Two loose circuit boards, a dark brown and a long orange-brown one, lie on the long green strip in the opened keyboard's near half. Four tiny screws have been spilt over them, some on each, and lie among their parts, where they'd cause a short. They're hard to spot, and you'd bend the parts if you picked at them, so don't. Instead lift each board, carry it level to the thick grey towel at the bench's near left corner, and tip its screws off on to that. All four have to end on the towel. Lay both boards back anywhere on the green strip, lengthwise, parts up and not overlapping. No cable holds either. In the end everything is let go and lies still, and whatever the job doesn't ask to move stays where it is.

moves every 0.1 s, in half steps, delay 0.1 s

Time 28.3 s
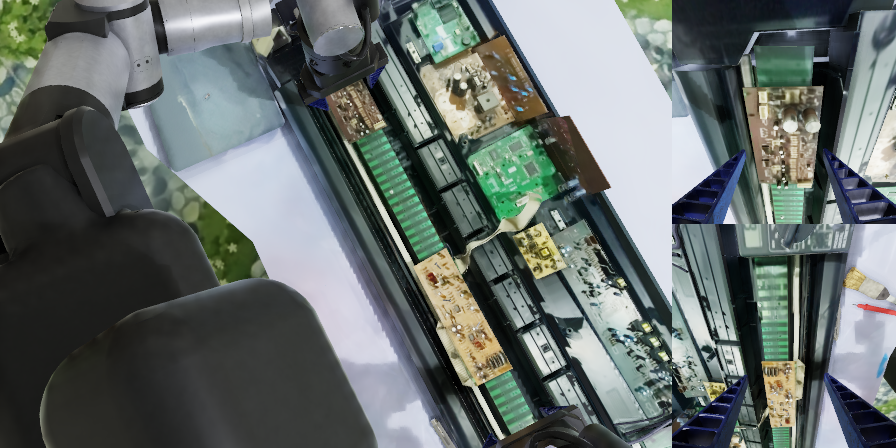C581 R564769224502599511411507454077e532697157 L506787352510599497589492546078e439697335

L532456438
L538468427498502499500
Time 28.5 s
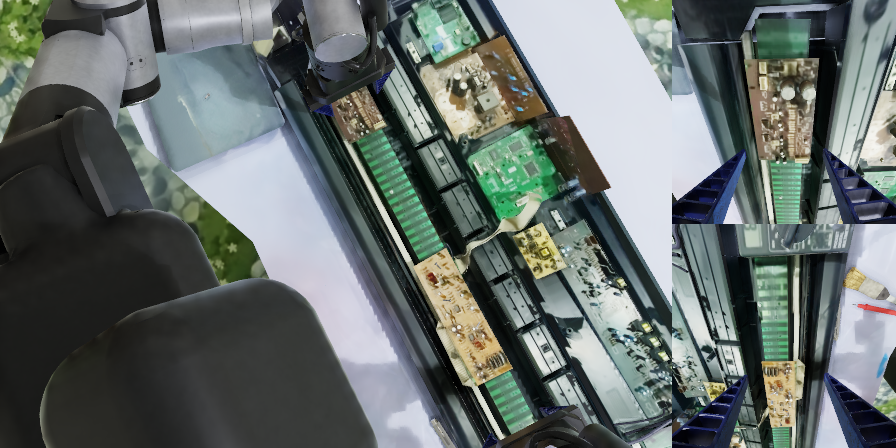C581 R564769224502599511411507454077e532697157 L508782347510599497588492546078e439697335

L546484407
L550492404497502496500
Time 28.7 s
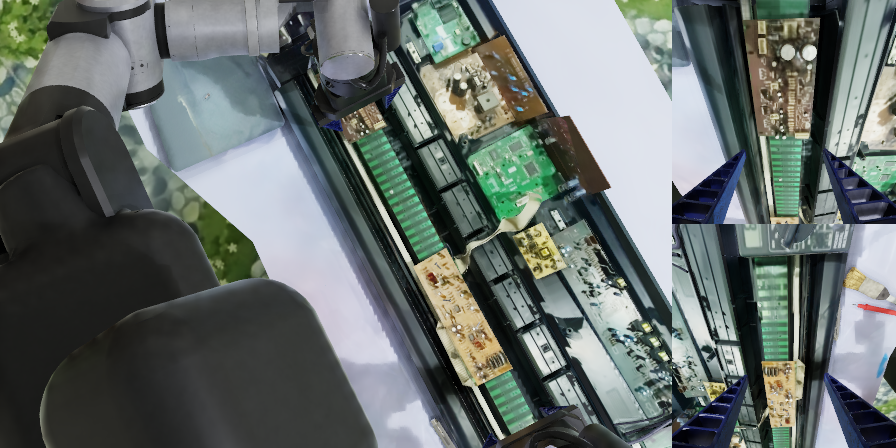C581 R564769224502599511411507454077e532697157 L512779339510599496588493546078e440698334

L552496396497504496500
L550498400496504498500
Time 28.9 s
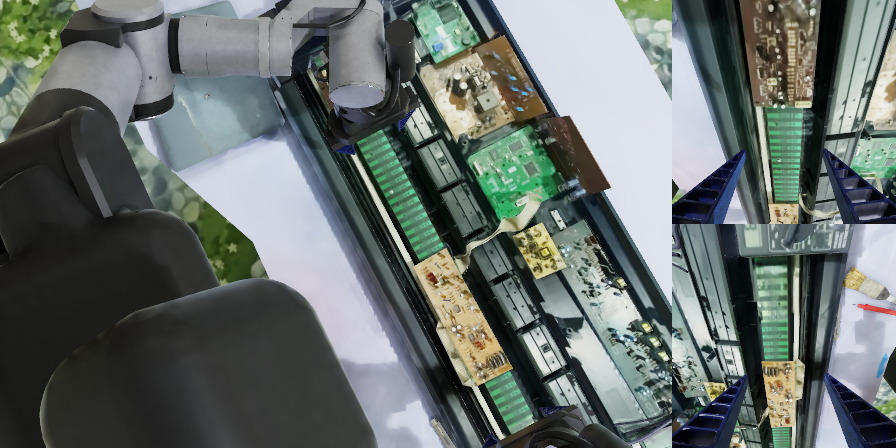C581 R564769224502599511411507454077e532697157 L517779329511599495588492546078e444700331

L551498398e545534453
L550498400496502498500e545532449
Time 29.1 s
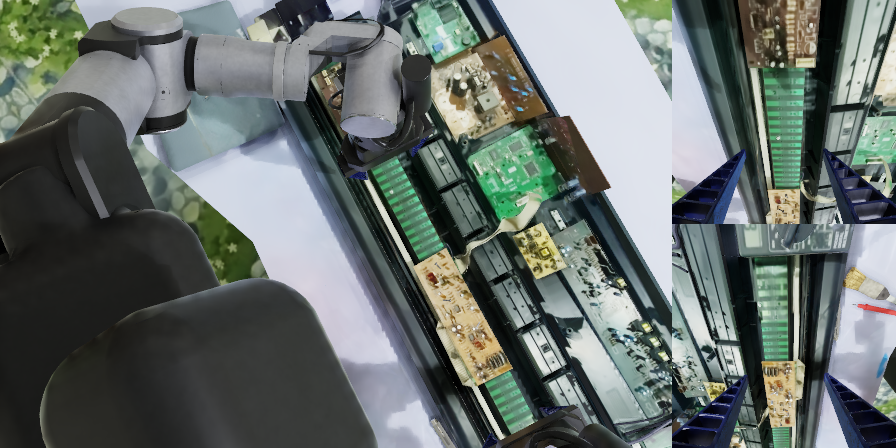C581 R564769224502599511411507454077e532697157 L522779319511599494589492545078e448703328

L551496398
L549496401497500496500
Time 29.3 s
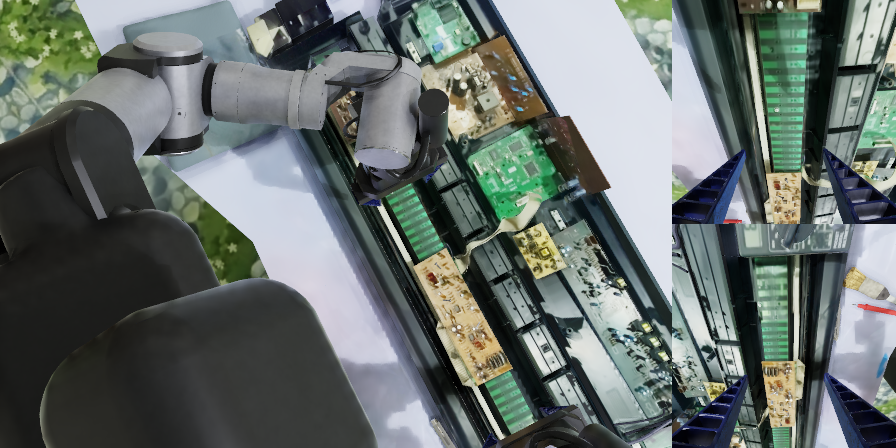C581 R564769224502599511411507454077e532697157 L527779308512599493589492545078e453706322

L549498401
L546500402496502498500
